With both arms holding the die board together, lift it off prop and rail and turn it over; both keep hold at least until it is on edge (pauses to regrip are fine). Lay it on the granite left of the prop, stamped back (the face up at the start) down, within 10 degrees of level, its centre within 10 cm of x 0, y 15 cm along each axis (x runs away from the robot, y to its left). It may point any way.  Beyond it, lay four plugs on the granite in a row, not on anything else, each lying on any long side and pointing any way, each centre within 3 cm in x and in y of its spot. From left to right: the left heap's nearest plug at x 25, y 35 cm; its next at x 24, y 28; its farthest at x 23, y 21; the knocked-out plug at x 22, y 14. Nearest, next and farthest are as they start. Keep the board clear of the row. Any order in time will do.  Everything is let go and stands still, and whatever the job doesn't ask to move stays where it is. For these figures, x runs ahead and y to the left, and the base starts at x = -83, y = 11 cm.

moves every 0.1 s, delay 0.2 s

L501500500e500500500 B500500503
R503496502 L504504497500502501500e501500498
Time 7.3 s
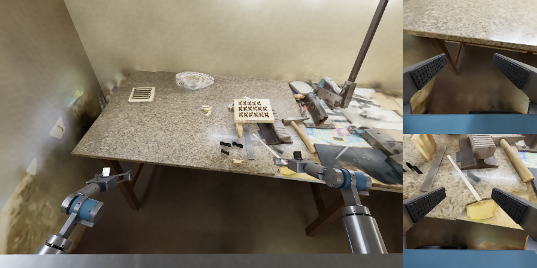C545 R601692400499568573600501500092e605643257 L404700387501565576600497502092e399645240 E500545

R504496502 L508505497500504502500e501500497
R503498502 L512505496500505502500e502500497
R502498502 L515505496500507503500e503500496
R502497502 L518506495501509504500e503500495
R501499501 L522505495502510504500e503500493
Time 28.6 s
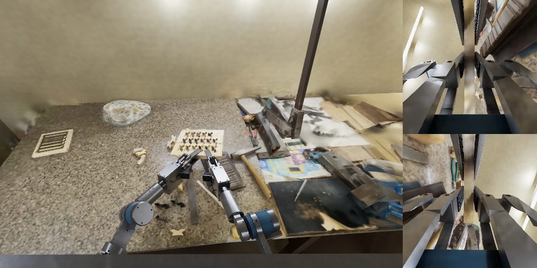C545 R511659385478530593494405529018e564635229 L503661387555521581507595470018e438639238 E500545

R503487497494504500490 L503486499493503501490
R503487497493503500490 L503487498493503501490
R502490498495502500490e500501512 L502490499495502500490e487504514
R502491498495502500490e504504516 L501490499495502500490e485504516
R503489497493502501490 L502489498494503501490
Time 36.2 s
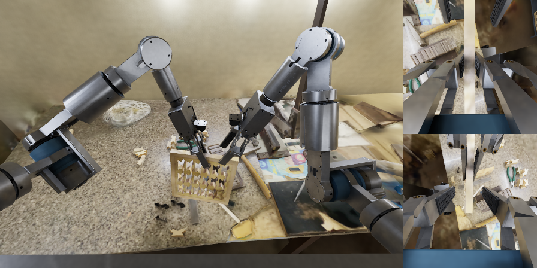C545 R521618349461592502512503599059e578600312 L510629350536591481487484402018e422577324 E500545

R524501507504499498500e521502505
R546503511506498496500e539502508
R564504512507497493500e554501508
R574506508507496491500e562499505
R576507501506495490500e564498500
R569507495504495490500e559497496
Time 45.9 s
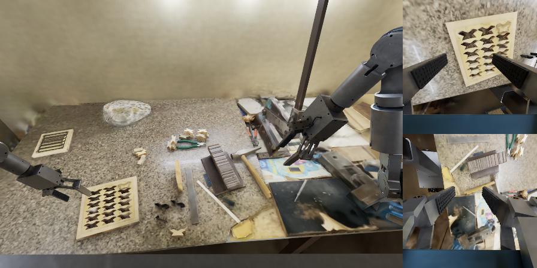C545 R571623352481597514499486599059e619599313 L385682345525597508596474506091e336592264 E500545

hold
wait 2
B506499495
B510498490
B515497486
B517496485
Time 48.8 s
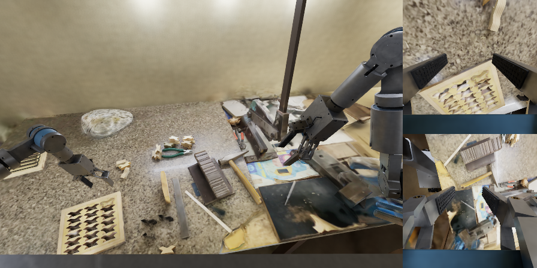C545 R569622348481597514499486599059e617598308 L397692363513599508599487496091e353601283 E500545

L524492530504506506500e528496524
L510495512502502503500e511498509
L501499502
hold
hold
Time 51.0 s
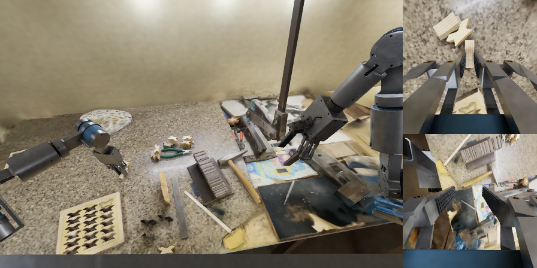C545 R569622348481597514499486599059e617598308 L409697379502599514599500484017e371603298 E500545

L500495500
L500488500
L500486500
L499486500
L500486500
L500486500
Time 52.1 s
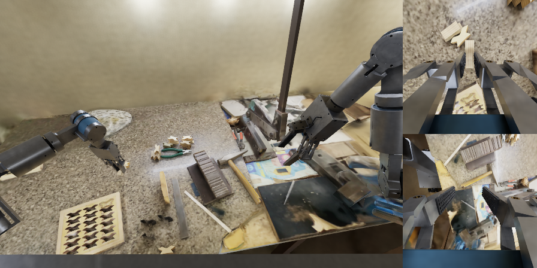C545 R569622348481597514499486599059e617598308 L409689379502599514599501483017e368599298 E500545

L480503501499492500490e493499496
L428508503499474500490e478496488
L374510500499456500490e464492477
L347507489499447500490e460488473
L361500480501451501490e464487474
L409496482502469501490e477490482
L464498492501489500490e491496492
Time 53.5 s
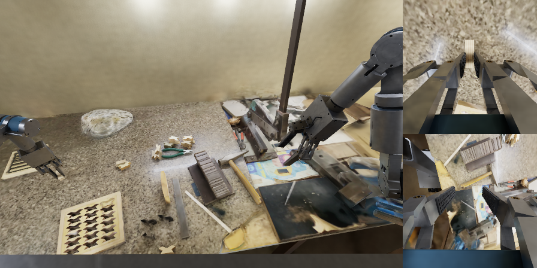C545 R569622348481597514499486599059e617598308 L339691374491599511576499565017e350594286 E500545

L500510500
L500506500
L501505500
L501506501
L500504501500500500517
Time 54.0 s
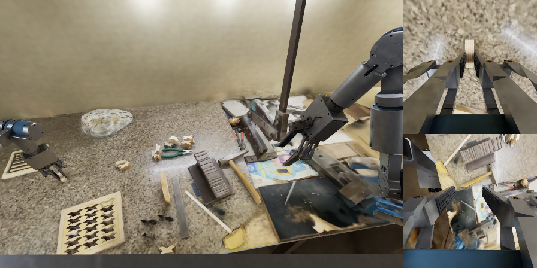C545 R569622348481597514499486599059e617598308 L339696374491599511575499566017e351595287 E500545

L500501500500500500517
L500500500500501500515
hold
hold
hold
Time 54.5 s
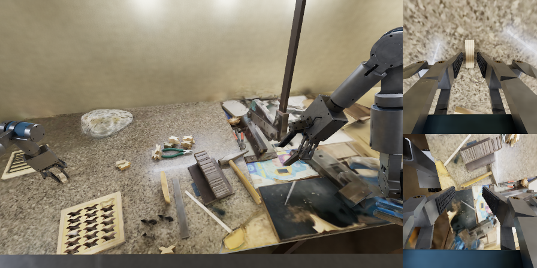C545 R569622348481597514499486599059e617598308 L339697374491599511576499565032e352596287 E500545

hold
L501494500
L500488500
L499489500
L499489501500499500540
L500487501500499500540
L500491501500500500530
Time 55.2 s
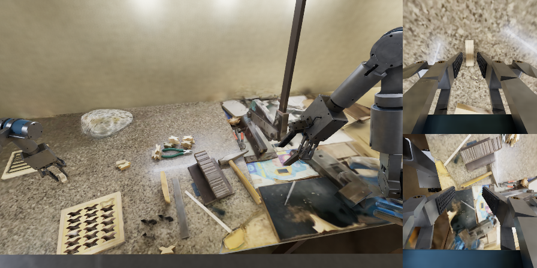C545 R569622348481597514499486599059e617598308 L339693373491599511576500564039e351595286 E500545

L500497501500500500511
hold
hold
hold
L509503502e505502505
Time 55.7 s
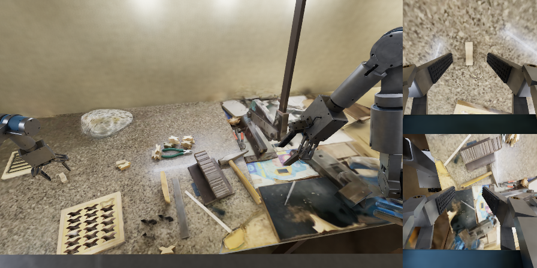C545 R569622348481597514499486599059e617598308 L339690374491599511576499565074e351594287 E500545

L533508509499498499500e517506514
L564511518498496498500e533509527
L588508524498496498500e547509535
L601502527499496499500e556506537
L602494527500497501500e559500536
L593486525501498502500e557496530
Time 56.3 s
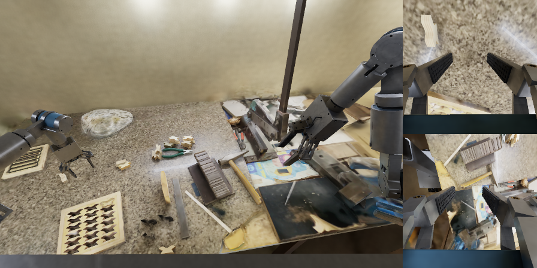C545 R569622348481597514499486599059e617598308 L369694382493599508572500570074e365597297 E500545

L575483520502499501500e546494522
L547488511502500501500e527496511
L517495504e510499503
L503499501
hold
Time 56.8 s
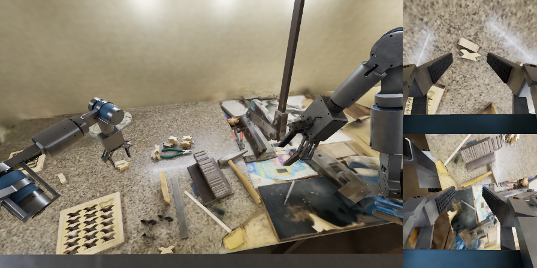C545 R569622348481597514499486599059e617598308 L406688392490599510570500572074e388596310 E500545

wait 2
L499506500
L499512500
L499514501500499500500
L500514500
L500512500
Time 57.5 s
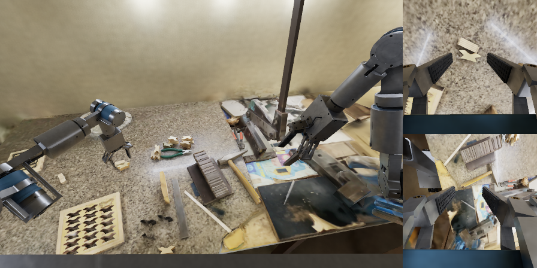C545 R569622348481597514499486599059e617598308 L405691392490599510569500573074e389596310 E500545

L500511500
L500510500
L500509499
L500507499
L501504500500500500460
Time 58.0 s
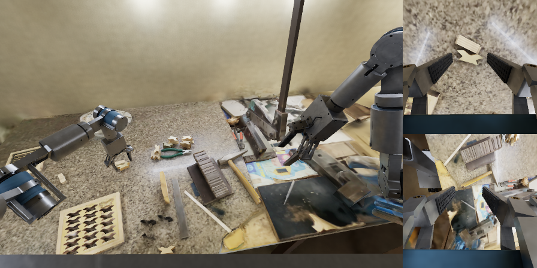C545 R569622348481597514499486599059e617598308 L405697392490599510568500574074e391597310 E500545

L501501501500500500460
L500500500500500500460
L500500500500500500460
L500500500500500500460
L500500500500500500460
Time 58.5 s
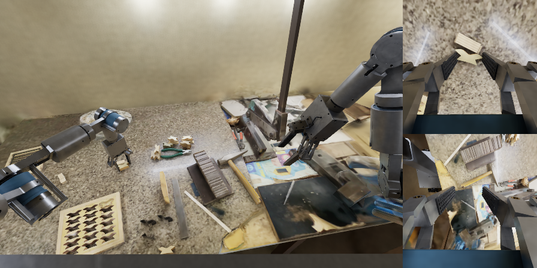C545 R569622348481597514499486599059e617598308 L406699392490599510568500574054e392598310 E500545

L500494500
L499488500
L500487500
L500487500
L500486500
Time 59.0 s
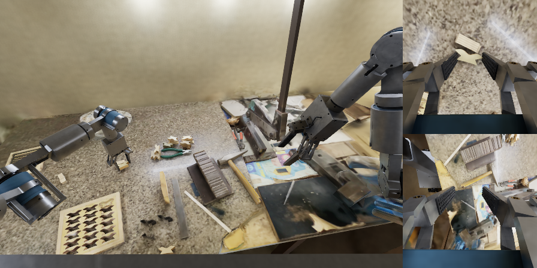C545 R569622348481597514499486599059e617598308 L406696391490599510568500573054e391597310 E500545

L500486500
L499487500
L500493500
hold
hold
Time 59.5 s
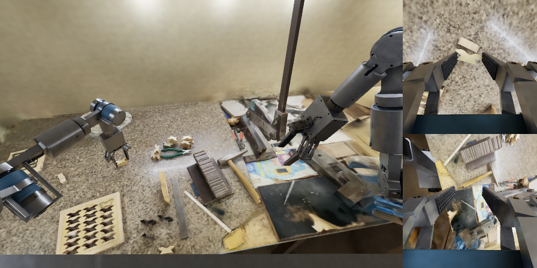C545 R569622348481597514499486599059e617598308 L406689391489599510568500573054e389596310 E500545

hold
L493500500500496500490e497502498
L474500500501487499490e493504495
L451501498501477499490e487506492
L433504491501469500490e485507490
L426505484500465500490e484508488
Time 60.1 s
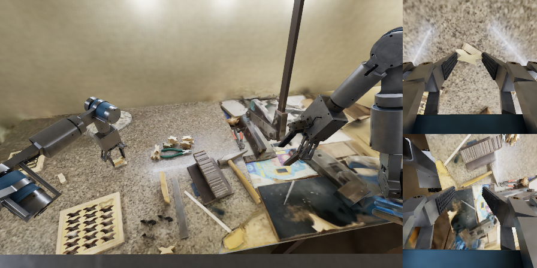C545 R569622348481597514499486599059e617598308 L398688392489599509557498582054e387597309 E500545

L426507476499464500490e486507489
L435508472499467500490e487508489
L450507474499474500490e489506490
L470505483499485501490e493503494
L488502494499495501490e498501498
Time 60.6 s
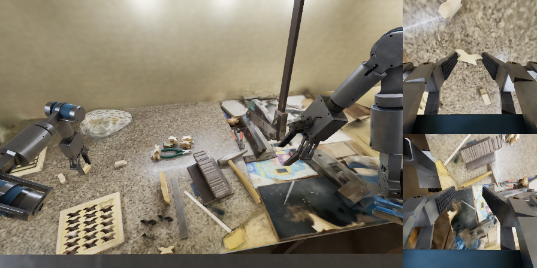C545 R569622348481597514499486599059e617598308 L362691381487599501497498600054e380600303 E500545

L498500499
hold
hold
hold
L500505500
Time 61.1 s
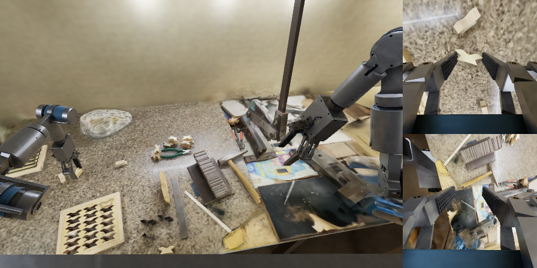C545 R569622348481597514499486599059e617598308 L356693377486599498488500599054e378601302 E500545

L500508500
L500508500
L500507500
L500507500
L500505500
L501505500
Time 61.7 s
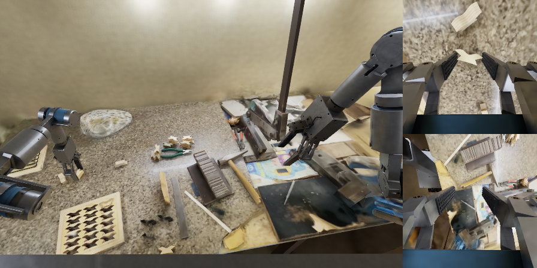C545 R569622348481597514499486599059e617598308 L356696378486599498487500599054e379601303 E500545

L500505500
L500504500
L500502500501500500519
L500501500500500500519
L500501499500500500517
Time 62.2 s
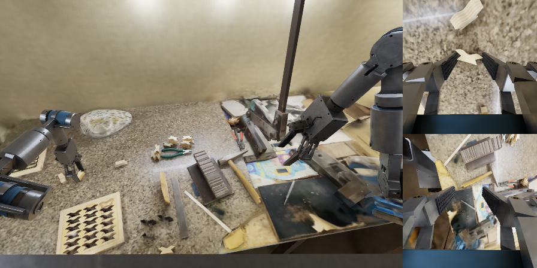C545 R569622348481597514499486599059e617598308 L356698378486599499487499599054e379601303 E500545

hold
hold
hold
hold
L500494500
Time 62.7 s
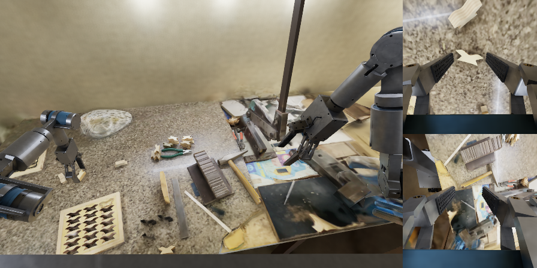C545 R569622348481597514499486599059e617598308 L356699378486599499488499599070e379602302 E500545

L499488500
L499490500500500500522
L498493500500500500522
L499497500500500500514
hold
hold
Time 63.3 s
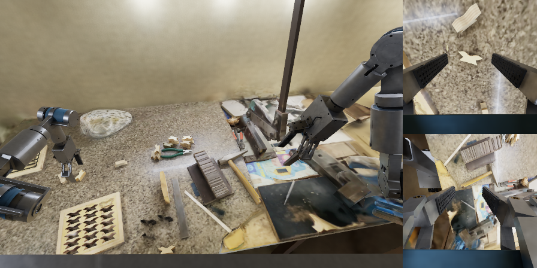C545 R569622348481597514499486599059e617598308 L356695378486599499488499599090e379602302 E500545

hold
L512501507502498499500e508500503
L542502525506492497500e529502510
L576503539509487495500e552501515
L596502541509486493500e564499515
L593500532507488493500e560496511
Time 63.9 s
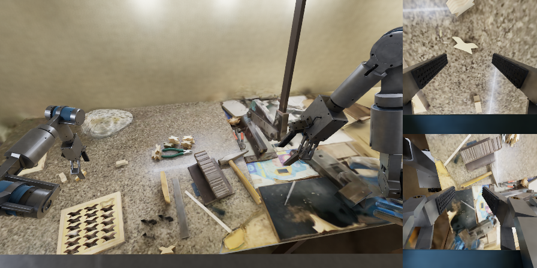C545 R569622348481597514499486599059e617598308 L368695385488599504478494597091e386602304 E500545

L565498519505493495500e540497505
L527499507502498498500e516500501
L504500502
L500500500
hold
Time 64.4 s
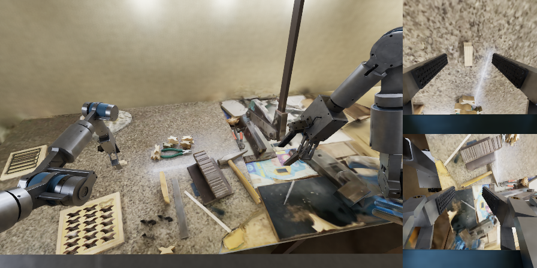C545 R569622348481597514499486599059e617598308 L400695396496599512463487592091e407601308 E500545

hold
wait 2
L500504498500501500500
L501507497500502500500
L501507497500502500500
L501504498500502500460
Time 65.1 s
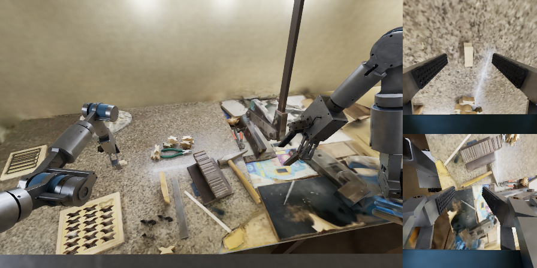C545 R569622348481597514499486599059e617598308 L400696396496599512463487592091e407602308 E500545

L500501499500501500460
L500500500500501500460
L500500500500501500460
L500500500500500500460
L500501500500500500471
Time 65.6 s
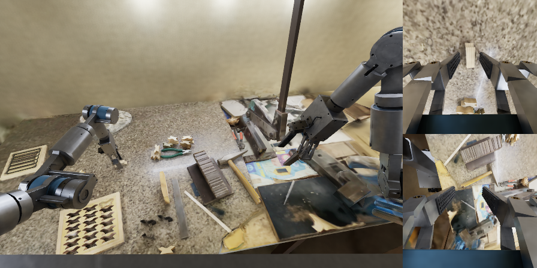C545 R569622348481597514499486599059e617598308 L400697395496599512465487593036e407603307 E500545

L500500500500500500483
L500500500500500500483
L500500500500500500483
L500494500
L500488500
L500487500
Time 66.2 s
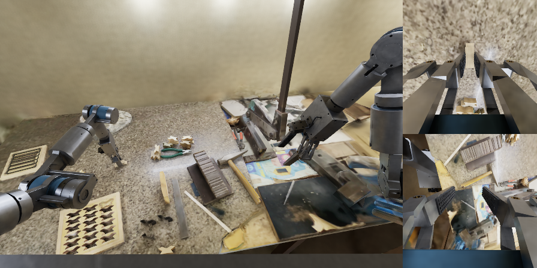C545 R569622348481597514499486599059e617598308 L400697395496599512465487593017e407603307 E500545

L500487500
L499487500
L500493500
hold
hold
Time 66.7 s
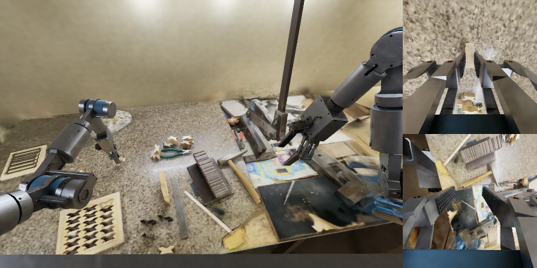C545 R569622348481597514499486599059e617598308 L399691395496599512465487593017e407603307 E500545

hold
L494500499500496500490e501502499
L480498495501485500490e502505496
L464497487501473499490e504510492
L453500477501465499490e505511491
L449504469500463500490e506512490
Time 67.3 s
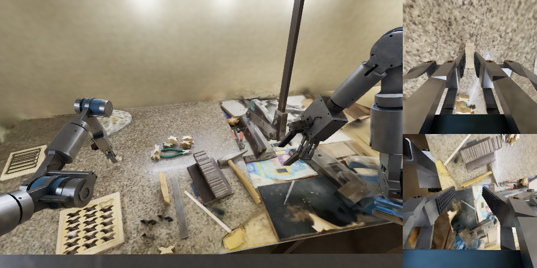C545 R569622348481597514499486599059e617598308 L393689394494599512451486586017e408604306 E500545

L456506466498468501490e505508492
L472504475498479500490e503505495
L490502490499493500490e501502498
L499501499
hold
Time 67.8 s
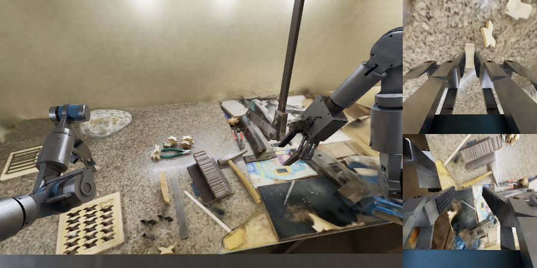C545 R569622348481597514499486599059e617598308 L373691380489599507414488550017e410608302 E500545

hold
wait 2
L499504500
L500509499
L500510500
L500509500
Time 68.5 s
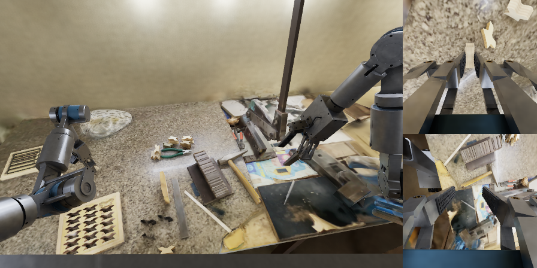C545 R569622348481597514499486599059e617598308 L373692380489599506414487549017e410609302 E500545

L500506500
L500506500
L499506500e494505497
L499504500e494505497
L500502499500500500517
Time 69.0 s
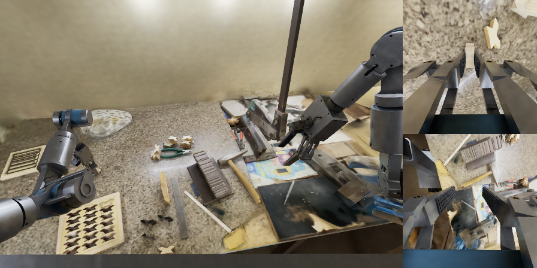C545 R569622348481597514499486599059e617598308 L373696380489599506414488549017e410609302 E500545

L500500500500499500517
L500500500500499500515
hold
hold
hold
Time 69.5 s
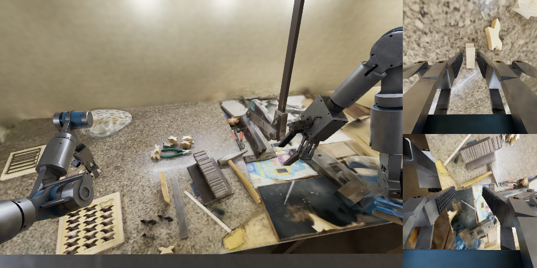C545 R569622348481597514499486599059e617598308 L373697380489599506414488549032e408610301 E500545

hold
L500494500
L500488500
L500488500
L499491501500501500540
L498493501500501500540
L499497500500500500540
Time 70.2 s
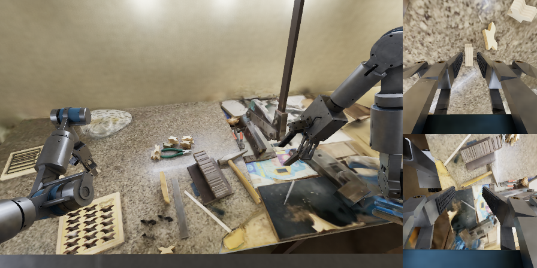C545 R569621348481597514499486599059e617598308 L373693380489599506413487548039e409610301 E500545

L500500500500500500528
L500500500500500500517
L500500500500500500507
hold
hold
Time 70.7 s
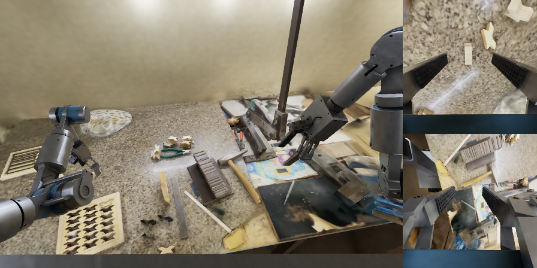C545 R569621348481597514499486599059e617598308 L373692380489599506413488548091e409610302 E500545

L500500500e500502498
L503499498500502501500e500506495
L508498495500504503500e502512491
L515500492500506503500e502517486
L524501489499508503500e502520483
L536502485499510503500e503522479
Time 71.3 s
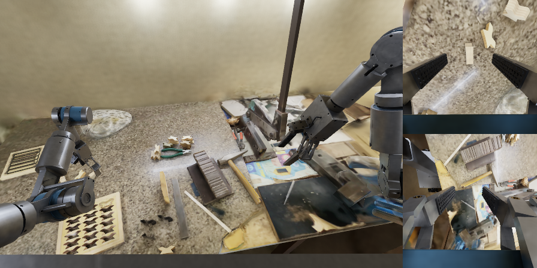C545 R569622348481597514499486599059e617598308 L374691379486599507416485552091e409613299 E500545

L549503479499513502500e504525475
L562506471498515500500e505525472
L574508462497517498500e506525470
L583509451496519496500e507524467
L587509440495521494500e507523465
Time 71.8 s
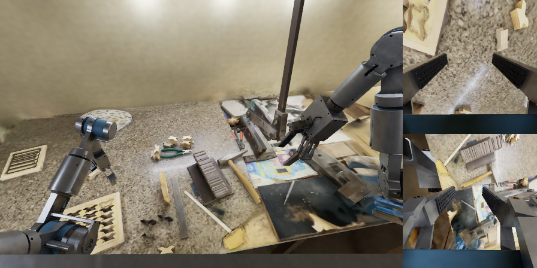C545 R569621348481597514499486599059e617598308 L400692368485599509432483571091e411625286 E500545

L588506430495521492500e508521464
L585502421494520491500e509518464
L577498417493520490500e509515466
L566494419493519490500e508512469
L554491426493516491500e507509473
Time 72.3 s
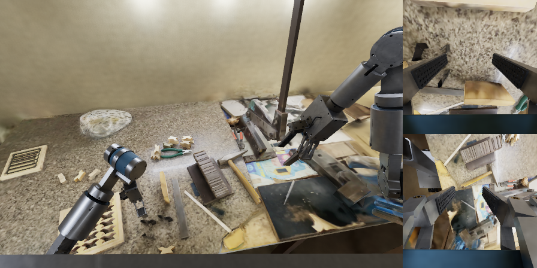C545 R569621348481597514499486599059e617598308 L447694333501600503463498593091e415636269 E500545

L541490437494513492500e507507477
L528491453496509494500e505505482
L516495472497505497500e503502490
L506498489e501501497
L501499498
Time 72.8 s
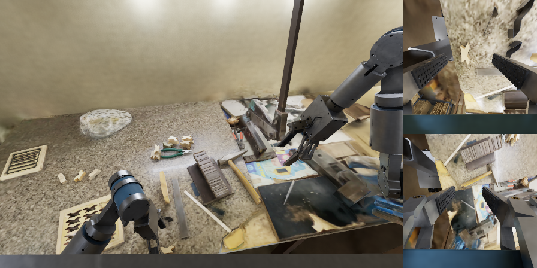C545 R569621348481597514499486599059e617598308 L470689301515599491488511599091e418640256 E500545

hold
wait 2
L501506498
L502512497
L502514496
L502514496
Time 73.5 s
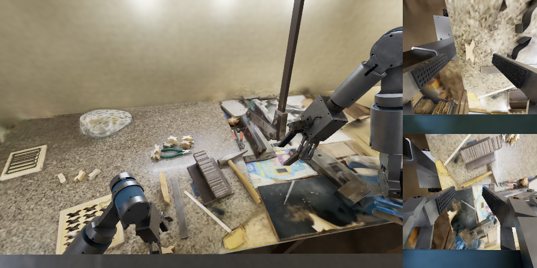C545 R569621348481597514499486599059e617598308 L472690299515598490489512599091e419640255 E500545

L502513496500499500500e502502487
L499510499e502502489
L497508501
L498505501500501500460
L500502500500501500460
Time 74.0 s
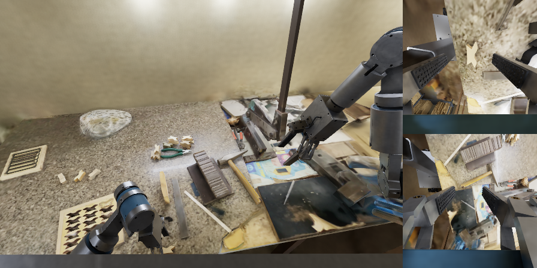C545 R569621348481597514499486599059e617598308 L472697298515598490487512598091e418641251 E500545

L500500500500500500460
L500500499500500500460
L500500499500500500460
L500500500500500500470
L500500500500500500480
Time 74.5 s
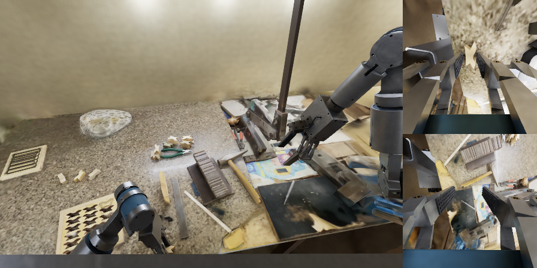C545 R569621348481597514499486599059e617598308 L472698298515598490487512598025e418641251 E500545

L500500500500500500480
L500500500500500500480
L500494500
L500488500
L500487500
L500487500
L500486500
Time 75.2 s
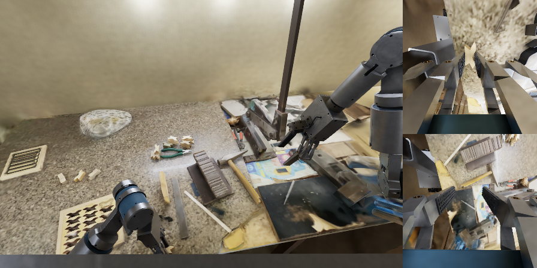C545 R569621348481597514499486599059e617598308 L471695298515598490488512598020e418641251 E500545

L500486500
L500487500
L501487500
L501486500
L500486500
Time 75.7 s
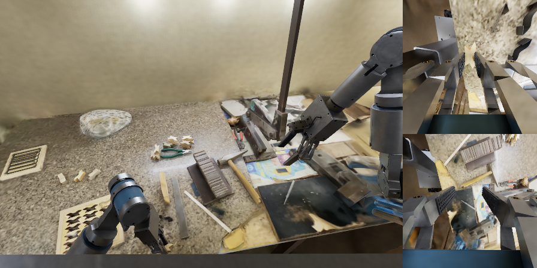C545 R569621348481597514499486599059e617598308 L471688298515598490488512599020e421640254 E500545

L500486501
L501487501
L501493500
hold
hold
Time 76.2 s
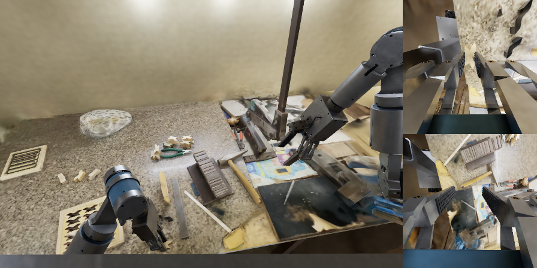C545 R569621348481597514499486599059e617598308 L471681298515598490488512599020e425639257 E500545

hold
L498501504501499500490e499500501
L492504515501496502490e497499505
L484507529502492504490e496497511
L475509543503488505490e494496516
L466510554503485506490e493494521
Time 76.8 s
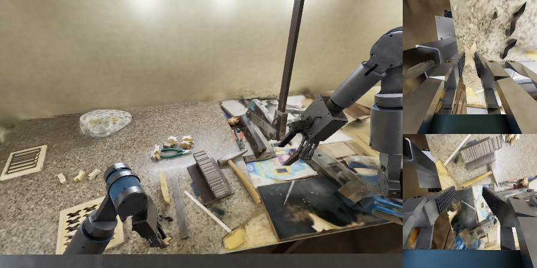C545 R569621348481597514499486599059e617598308 L470681302514599492484511598020e424638259 E500545

L458510563504482506490e493492525
L449509568504480506490e492490527
L441507569504478506490e491487530
L435504568504477505490e491485531
L431502564503477503490e492482531
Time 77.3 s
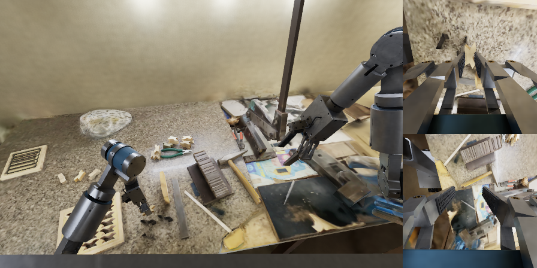C545 R569621348481597514499486599059e617598308 L447687334504600501451501587020e420634271 E500545

L431500558503477502490e492481531
L433499550503478500490e492479530
L438500542502479498490e493478528
L447501535502480497490e495477527
L457502529502482495490e496477524
